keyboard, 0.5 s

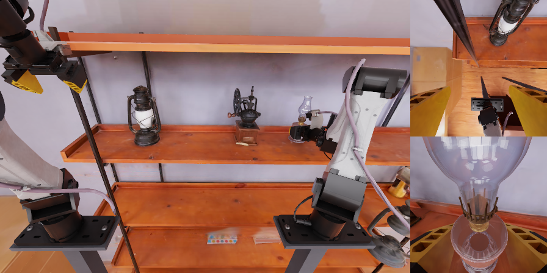R 440 348 724, -22 15 96, 97 -1 23, 66. L -380 113 456, -2 89 45, 100 0 5, 94. Camera 412, 1 48 88, 100 -1 0

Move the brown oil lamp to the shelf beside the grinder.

R> r1 x10
